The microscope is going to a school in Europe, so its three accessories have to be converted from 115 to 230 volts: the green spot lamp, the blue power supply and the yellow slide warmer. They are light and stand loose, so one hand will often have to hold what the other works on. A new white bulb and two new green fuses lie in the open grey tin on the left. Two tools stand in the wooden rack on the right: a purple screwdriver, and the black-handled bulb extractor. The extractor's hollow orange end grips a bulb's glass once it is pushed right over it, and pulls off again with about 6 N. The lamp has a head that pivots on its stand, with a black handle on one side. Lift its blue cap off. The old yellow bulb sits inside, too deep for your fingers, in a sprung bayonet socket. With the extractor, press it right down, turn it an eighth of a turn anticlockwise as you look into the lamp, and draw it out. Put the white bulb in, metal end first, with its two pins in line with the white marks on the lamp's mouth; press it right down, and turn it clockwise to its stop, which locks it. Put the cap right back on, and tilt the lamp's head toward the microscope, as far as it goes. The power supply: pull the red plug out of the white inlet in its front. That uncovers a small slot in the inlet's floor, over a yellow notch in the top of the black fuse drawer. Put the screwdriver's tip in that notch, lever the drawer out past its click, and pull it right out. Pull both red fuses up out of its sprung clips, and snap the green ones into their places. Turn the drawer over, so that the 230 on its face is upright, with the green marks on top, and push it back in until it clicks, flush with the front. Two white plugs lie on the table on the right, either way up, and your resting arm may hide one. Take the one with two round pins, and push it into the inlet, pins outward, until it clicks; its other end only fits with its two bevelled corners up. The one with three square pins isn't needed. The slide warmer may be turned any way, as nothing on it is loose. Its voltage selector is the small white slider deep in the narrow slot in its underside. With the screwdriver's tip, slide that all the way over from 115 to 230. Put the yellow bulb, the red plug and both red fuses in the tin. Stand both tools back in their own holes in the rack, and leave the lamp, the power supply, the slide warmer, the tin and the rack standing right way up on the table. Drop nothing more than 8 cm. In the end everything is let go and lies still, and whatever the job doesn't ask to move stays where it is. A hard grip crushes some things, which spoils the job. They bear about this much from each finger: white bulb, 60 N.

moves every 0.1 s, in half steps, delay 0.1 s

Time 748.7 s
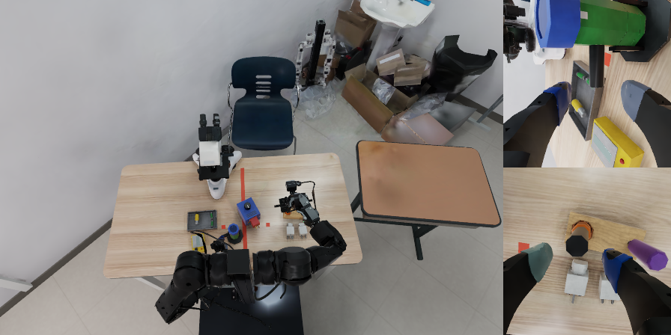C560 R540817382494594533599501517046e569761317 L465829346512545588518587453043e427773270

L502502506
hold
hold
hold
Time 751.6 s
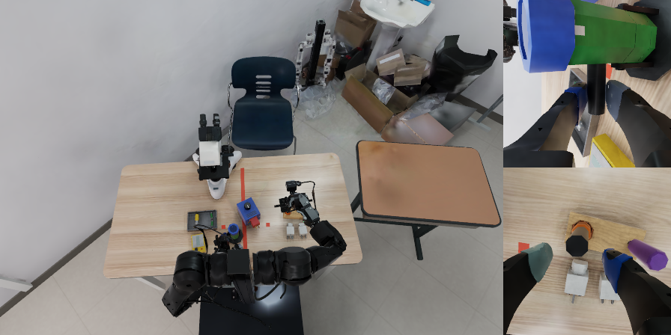C560 R540817382494594533599501517046e569761317 L467832353511548587521584450016e430777275

L492504506466500491490
L492502506468500489490
L492504506468500491490
L494502506468500491490
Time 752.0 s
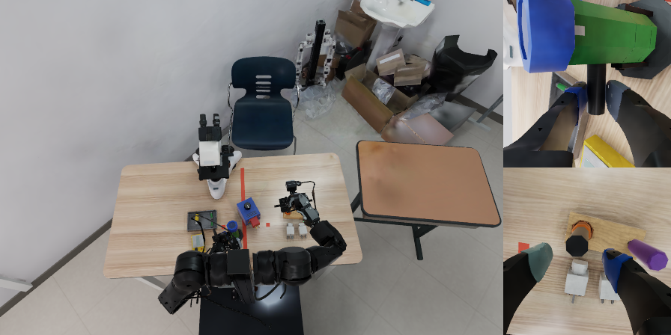C560 R540817382494594533599501517046e569761317 L467833355517566573527568432016e427777278

L494502506468500491490
L496502508470500491490
L494506506468500491490
L492508506468500491490
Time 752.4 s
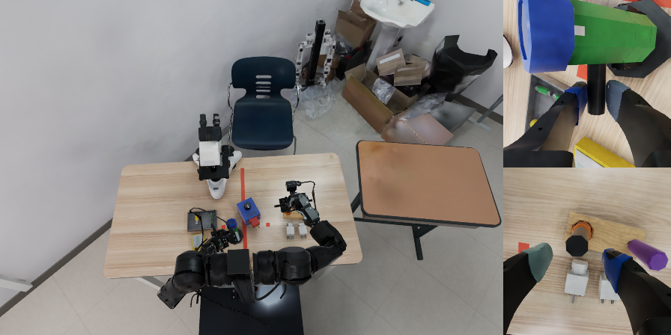C560 R540817382494594533599501517046e569761317 L466834355524579556532548418016e426777282

L492508506468500491490
L492508506468498491490
L492508506468498493490
L492508506468500493490e488496550
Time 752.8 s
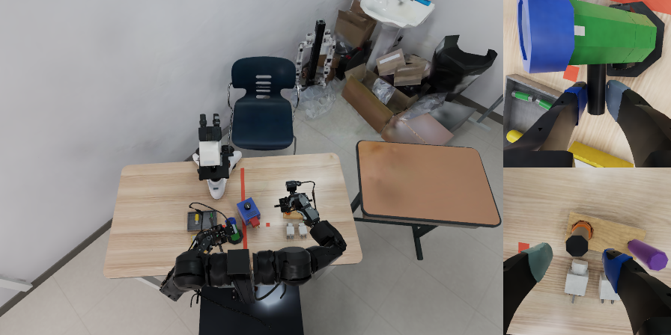C560 R540817382494594533599501517046e569761317 L466835356532588537535525410016e426778289

L490508506468500491490e482490555
L488508505470500493490
L490508508470500493490
L492510508470500493490
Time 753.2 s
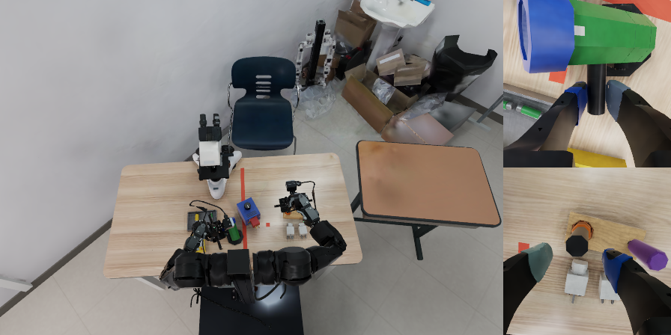C560 R540817382494594533599501517046e569761317 L466836356540590515536500407016e425777298

L492506508482500497490
L490506504
L492504500500498504525
L492506498500498504525
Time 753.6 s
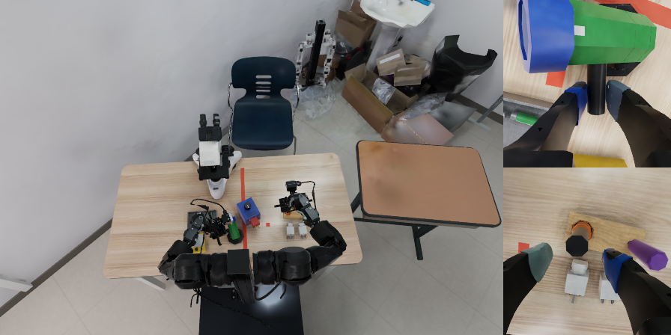C560 R540817382494594533599501517046e569761317 L466837357543590509536492407021e423776304

L492504498500500502519
L494504498
L496502498
hold
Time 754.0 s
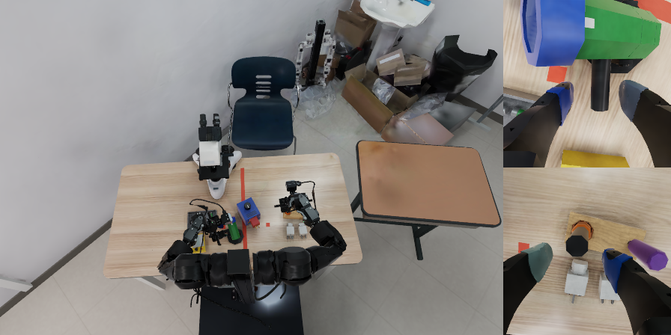C560 R540817382494594533599501517046e570761317 L465837357541591509536493407040e423775304

hold
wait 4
R481484487512496503516 L488476497
R461468476522492505516 L476452495500498502500
R444484463526486507509 L481444521506496496500
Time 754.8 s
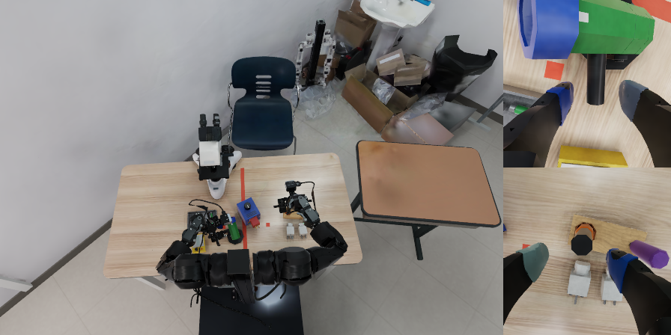C560 R537813380491591540598501519061e571761314 L463833355541591508536492407040e421774304

R438506459528484509500 L498446544513496487500e473472521
R454516462518488507500 L502460540511496488500e475472525
R457518466516490507500 L512468545510496490517
R453518470520490507500 L534468552511496484517
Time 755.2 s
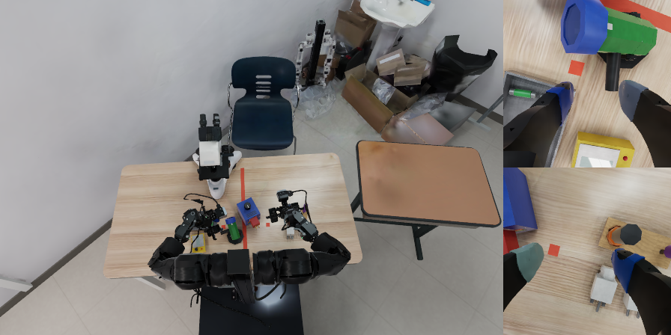C560 R527813376483582555596502527062e572763306 L462825363546587515538496408047e417770306

R450524462518488507500 L542466556511494480509
R446528462518488509500e482528457 L546468550511494484500e508492536
R448528464520490509500e478530455 L554472546509494486500e508490538
R452528464518492509500 L554476538509498488500
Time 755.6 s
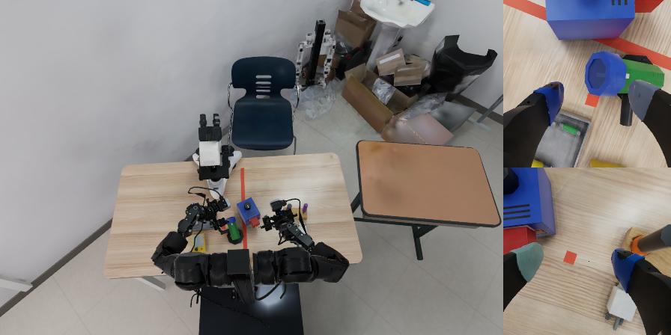C560 R517818370475571565594502535062e570766299 L472820372555580523542498409056e420770311

R453528466520490507500 L556476539509496488500
R454532462518490507500 L556478537507496488500
R460532464514492507500 L551480532506498490500e519496531
R473524475508494504500 L533486523504498494500e509490526
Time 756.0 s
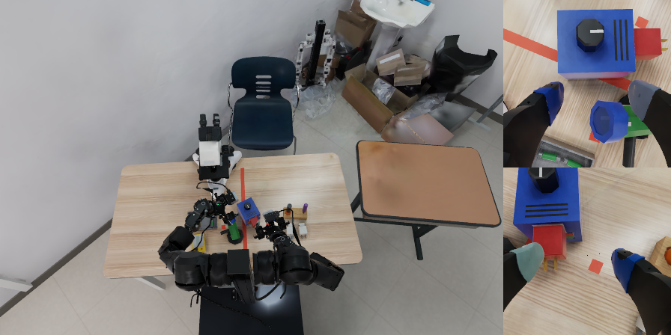C560 R509821365467559574591500541062e566770294 L483816379561574528543499410056e424771317

R477524485506494502500 L525496517504500496500
R476522493508496502500e475518485 L525500515
R478524491504496502500e475518485 L523504513502498498500
R484520491502498504500 L517502513
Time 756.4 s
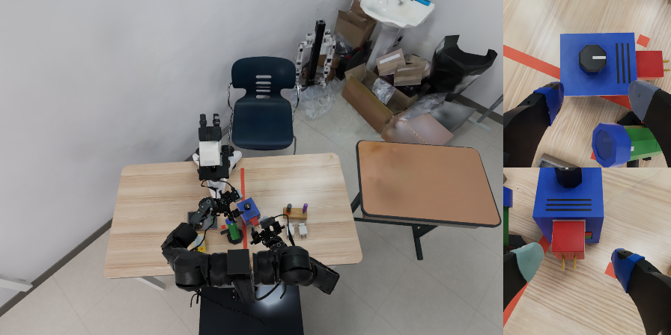C560 R503825363463555575590500545062e563773292 L487816381562573530544500410056e426770320

R490514500504500502500 L516502511502500498500e503492516
R490514498 L514498511e499488516
R494514500 L508502508
R496514504 L506508506
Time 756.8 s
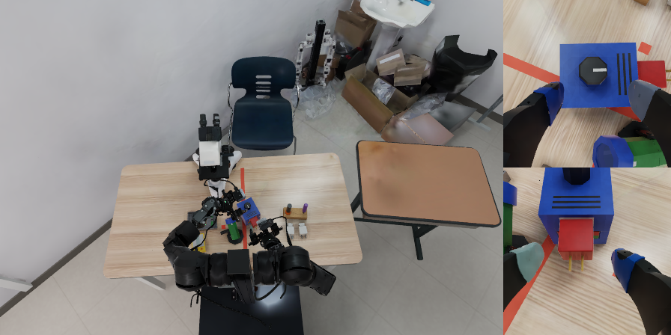C560 R502827363463553576590500544062e560774291 L489817383562572531544500410056e427770322

R496516506 L510510504
R494512504 L508506504
R496508500 L504502502
R496504498 L502498502
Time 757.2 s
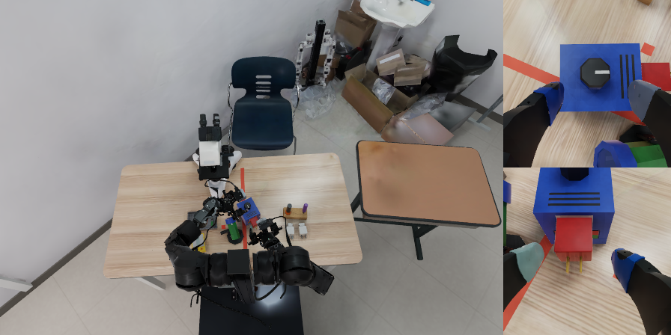C560 R502828364463553576590500544062e559775292 L489819383562572530544500410056e428770322

R496502496 L504496502
R496502496 L504496502
L502498502
L502498502
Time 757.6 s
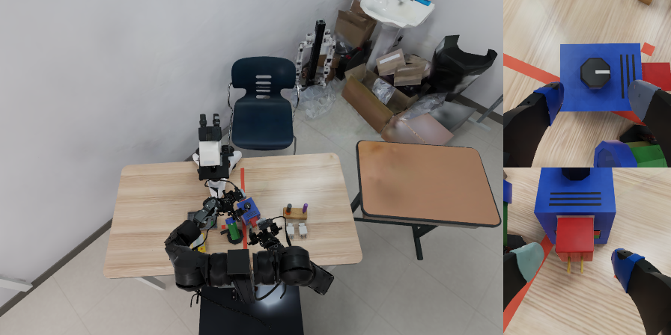C560 R502828364462553576590500544062e559776292 L490818383562572531544500410056e429770323

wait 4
R496512508 L506512502
R493520514 L512520505
R493518514498500498500 L510520500
R495514512 L506516502
R496512510 L506514502
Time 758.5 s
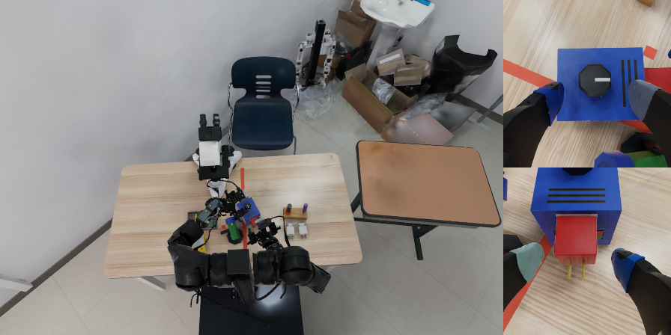C560 R500832366462553576590500544062e556777293 L492822384562572531544500410056e431770324

R496512508 L508514502
R496512510 L506512502e503492512
R496510510500498498500 L504512502e503490512
R498506508 L500508502
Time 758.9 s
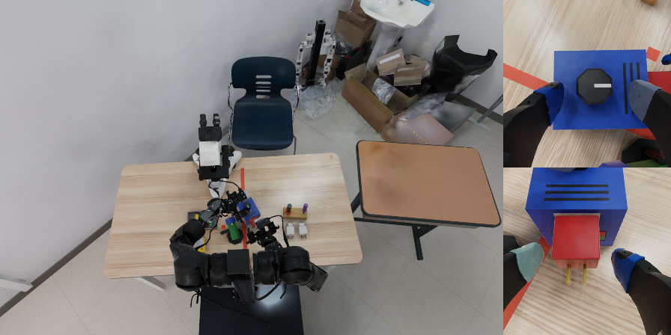C560 R499835367462554575589500545062e554778295 L493824384563572530544500410056e432770325

R500504506 L500506504
R498506504 L504506502
R500504502498500500460 L504504500498500500460
R500500502500500500460 L500502500498500500460
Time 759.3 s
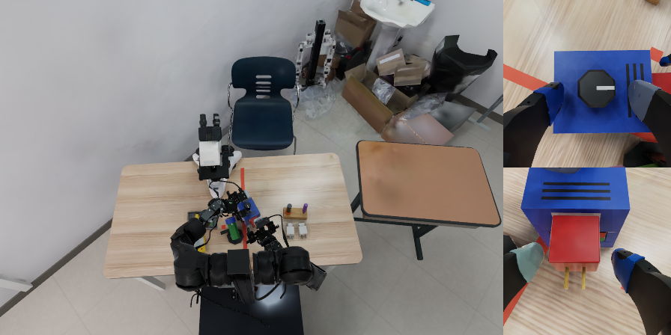C560 R499836368462554575589499545048e554778296 L494825385562572531544500410042e433770326

R500498504500500500460 L500500500500500500460
R500498502500500500465 L500500498500500500471
R500498502500500500465 L500500498498500500471
R500498502500502500465 L498502498498500500471
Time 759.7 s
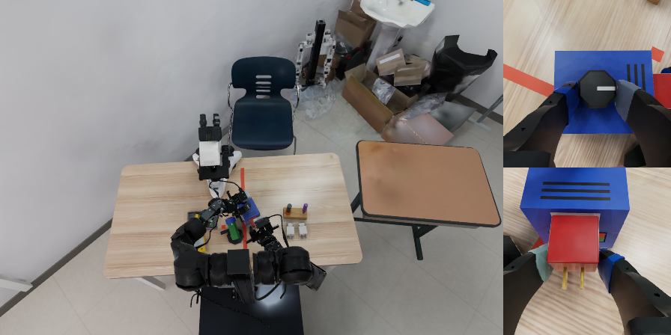C560 R499836368462554575589499545036e554778295 L494825385562572531544500410030e433770326

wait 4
R508500490 L494500506500498500490
R517500479 L485498511502496502490
R524500465 L496500500500498500490
R528502455 L508502492500500498490
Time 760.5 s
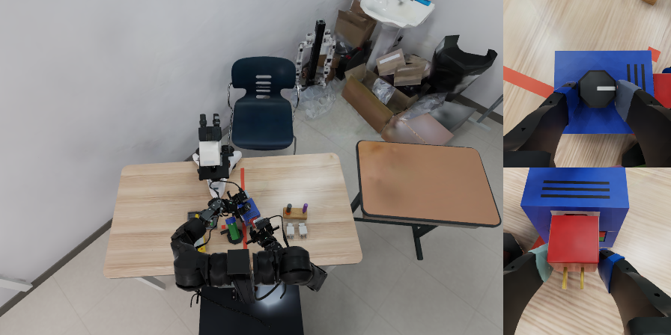C560 R501835365462554575589499545036e556777294 L494825385563572529544499410030e433770326

R520496453506494498490 L504502494
R512486456516486499490 L502502496
R499478474524478497490 L502500498500502500523
R492478490526474495490 L502502498500502500523e496492506
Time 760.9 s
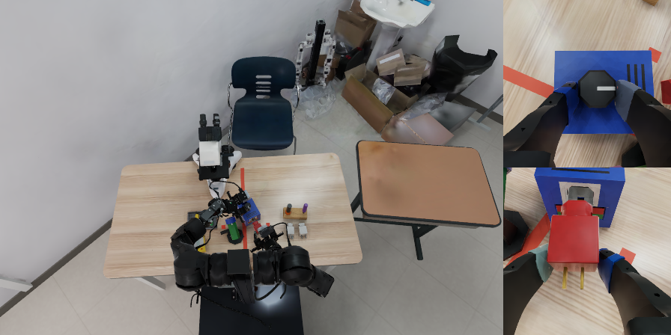C560 R503833358458548577586493551036e560775290 L494825384563572530544499410033e432769325

R488476499528474495490 L486476497500498500518
R492478502530474493490 L468450499
R492480498526476493490 L469436487500496504500
R494482498522480495490 L483434469494496506500
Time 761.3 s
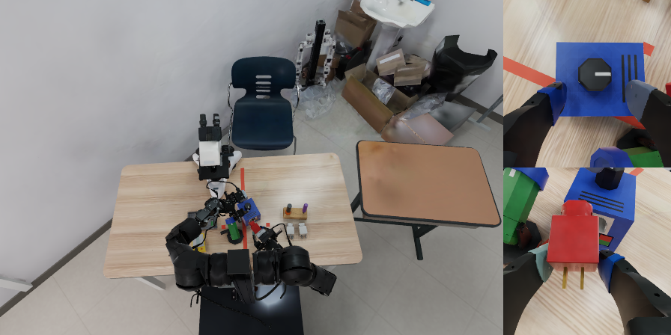C560 R500828358445533577575479563036e562773291 L489819382561574529546497411051e427767324

R496486498518482497490 L493442466492498504500
R496486498520482495490 L492446464492498504500
R496484500522482495490 L488444457488496505500
R496484500520484497490 L492446462490498506500
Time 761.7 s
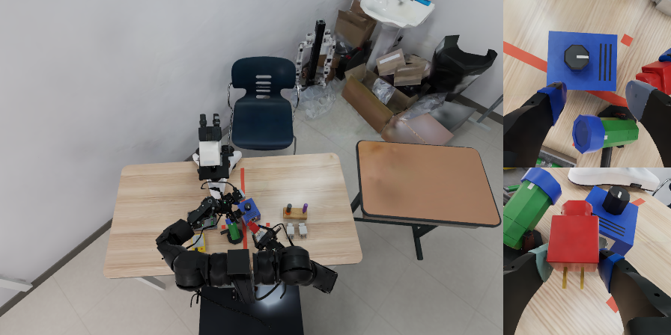C560 R498824358436524573566468568036e563773293 L486808373557579523548491413051e420764322

R496486500520484495490 L494446460490498506507
R494484498520482495490 L492446454488496507507
R496484500518482495490 L492450458490496508500
R496484500522480495490 L492450458488496505500
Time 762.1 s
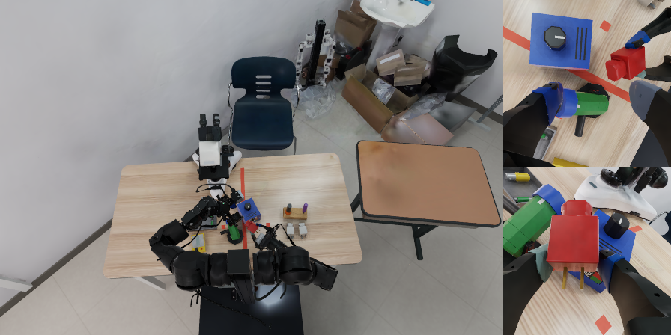C560 R497820358429515568557456569036e563773296 L485798365552584518551486415058e416760321

R494480498526478495490 L490448454486496507500
R496488498518484497490 L493460470492498506500
R496486500518484497490 L505482480496500504500
R492480498526478495490 L507498478494498504500
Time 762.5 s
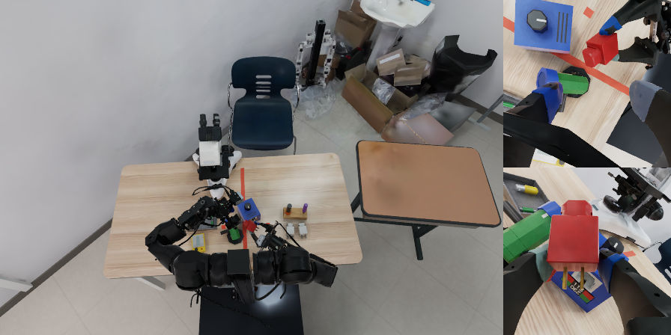C560 R495816358420507560547445569036e564772299 L483791358548587512554482418058e414758321

R492476500530474493490 L513508487
R494478502530474493490 L514518495
R494476502530476493490 L510516498
R492476502528476493490 L504508498
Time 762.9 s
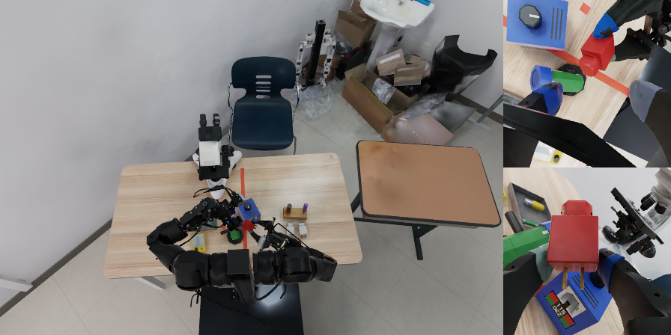C560 R492811358411499546533429562036e563772304 L485793356547588511554481418058e415759322

R490476500528474495490 L504502500
R494476502530474495490
R494478502530476493490
R490476500530476495490
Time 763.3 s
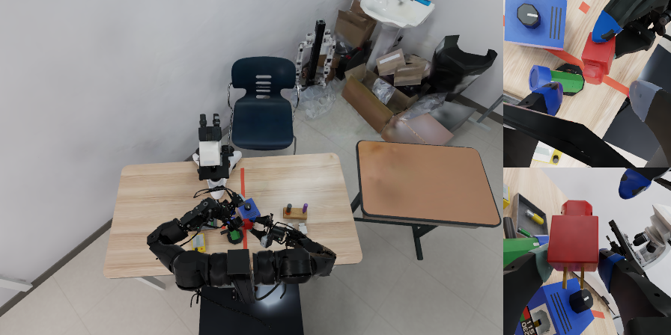C560 R490806358404495528519415550036e563771309 L485793356547587511554481418058e415759322

R488476497528476495490
R492480500524478495490
R494484500518484497490
R494488502514488499490e492502510
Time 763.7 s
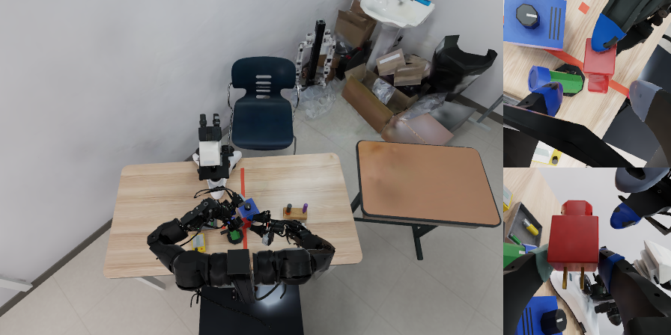C560 R488802358401495513510407536036e562770313 L485793356547587511554481418058e415759322

R494490498512486499490
R494488502512488501490
R496486504514490499490
R496490502510492498490
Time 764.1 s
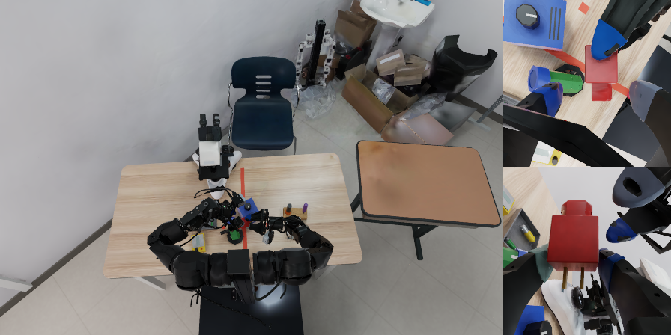C560 R486800357400495503505404529036e561770316 L485793356547587511554481418058e415759322

R500494500504496500490
hold
hold
R500502496
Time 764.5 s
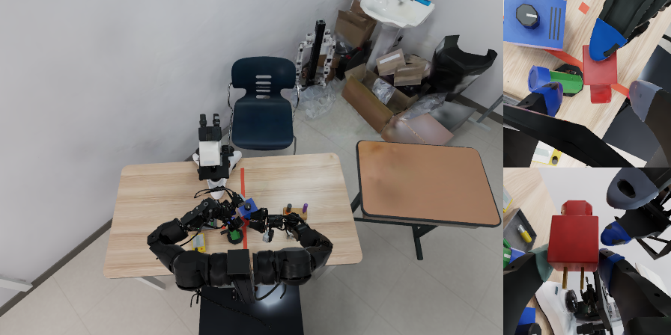C560 R486799358400495501505404526036e561769317 L485793356547587511554481418058e416759322

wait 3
L504510498498500502500
L508518496
L508516496498498502500
L506514494
L506512496496500500500
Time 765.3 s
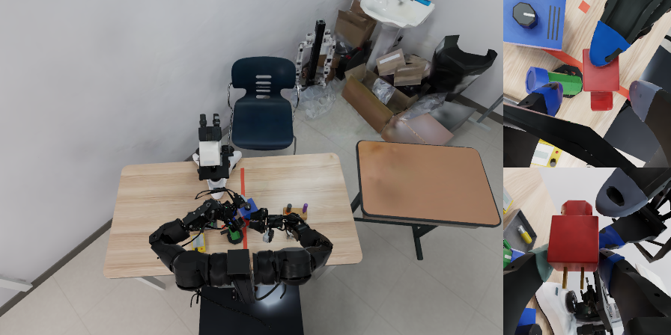C560 R486799358400495501505404527036e561769317 L487796356546588511555481419058e417760322

L506514496
L506514496498498502500
L504510494
L504508494
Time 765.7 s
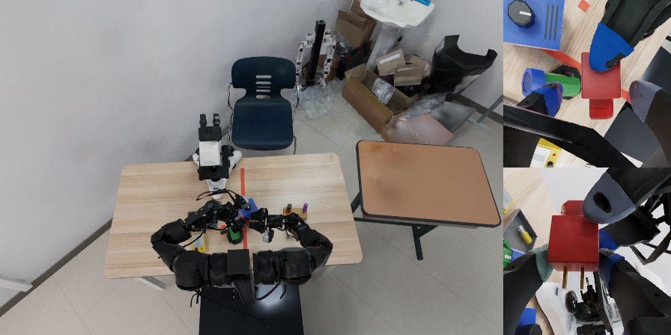C560 R486799357400495501505404527036e561769317 L488798356545589510556480420058e418761323

L502506498
L502504496498500500460e498494504
L500502498498500500460e498492504
L500500500500500500460
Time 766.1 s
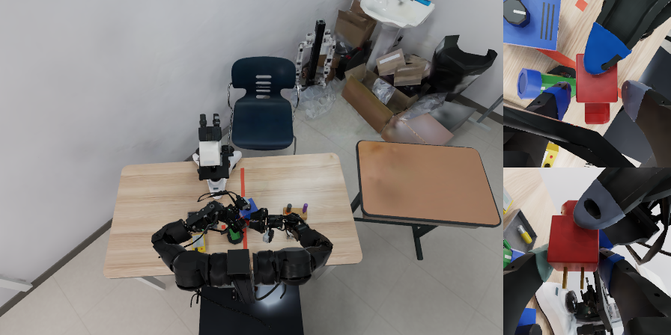C560 R486799357400495501505404527036e561769317 L488799355545589509556480420032e418761323

L500498502500500500469
L500498500500500500469
L500498500500500500469
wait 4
R500500500500500500523
R500500500500500500523
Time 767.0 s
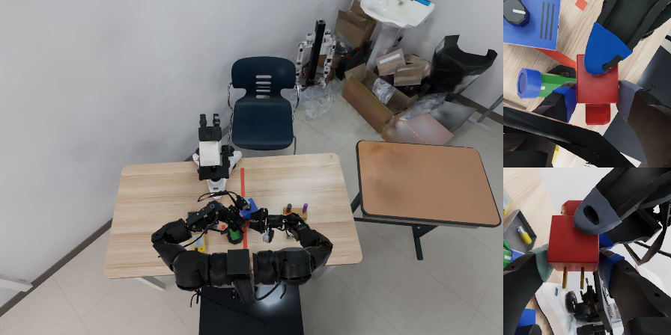C560 R486799357400495501505404527038e561769317 L488799355545589509556480420032e418761323

R500500500500500500519
hold
hold
hold
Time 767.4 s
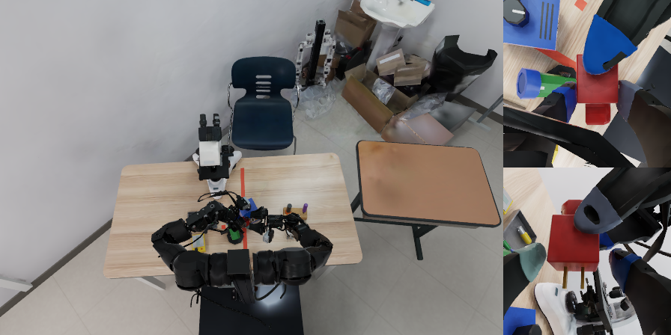C560 R486799357400495501505404527057e561769316 L489799355545589509556480420032e418761323

hold
R530502499
R560504501500502500500
R560508505498506496500
R552508510488514495500 L472512509504488500490
R550504512478522499500 L445522516508478500490
